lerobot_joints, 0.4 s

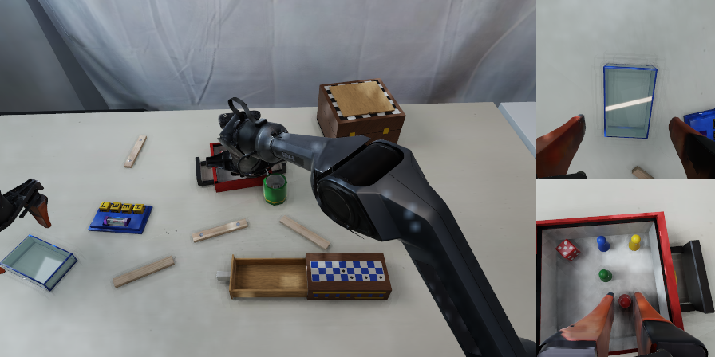R joints 40 140 -112 -25 45 51, 482 6 25, 50 0 -87, 4 -100 2, 15. L joints 28 98 -56 -1 55 -45, 269 395 78, 0 -1 -100, 91 -41 0, 89. Camera -75 -37 592, 68 0 -73, -3 -100 -3
{"right_j1.pos": 39.6, "right_j2.pos": 140.4, "right_j3.pos": -111.5, "right_j4.pos": -24.6, "right_j5.pos": 44.7, "right_j6.pos": 51.4, "right_grip.pos": 15, "left_j1.pos": 27.7, "left_j2.pos": 97.9, "left_j3.pos": -56.3, "left_j4.pos": -1.1, "left_j5.pos": 55.2, "left_j6.pos": -45.3, "left_grip.pos": 90}

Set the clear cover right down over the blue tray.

{"right_j1.pos": 39.7, "right_j2.pos": 140.2, "right_j3.pos": -111.7, "right_j4.pos": -24.6, "right_j5.pos": 45.0, "right_j6.pos": 51.2, "right_grip.pos": 15, "left_j1.pos": 27.7, "left_j2.pos": 97.9, "left_j3.pos": -56.3, "left_j4.pos": -1.1, "left_j5.pos": 55.2, "left_j6.pos": -45.3, "left_grip.pos": 90}
